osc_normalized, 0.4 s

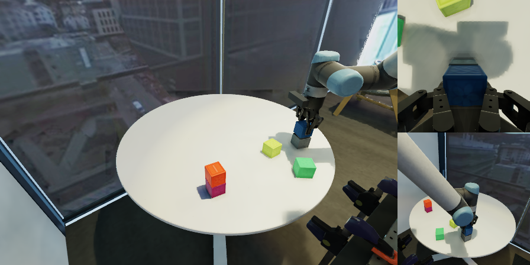R 519 -204 90, 0 0 -100, 91 -41 0, 41. Camera 194 535 569, 69 -44 -57, -57 -82 -5

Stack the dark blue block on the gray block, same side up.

[0.005, 0.000, 0.033, 0.000, 0.000, 0.000, -0.92]
